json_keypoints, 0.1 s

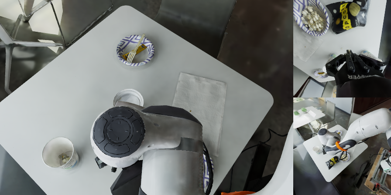R 636 302 132, 14 -8 -99, 48 88 0, 8. Camera 503 401 765, 23 -39 -89, -86 -51 1
{"arm": {"points": [619.2, 311.3, 250.5, 628.9, 289.9, 132.0, 642.4, 314.2, 132.0]}}

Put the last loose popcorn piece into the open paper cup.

{"arm": {"points": [651.7, 329.2, 258.4, 682.7, 313.8, 143.0, 685.5, 333.8, 142.9]}}
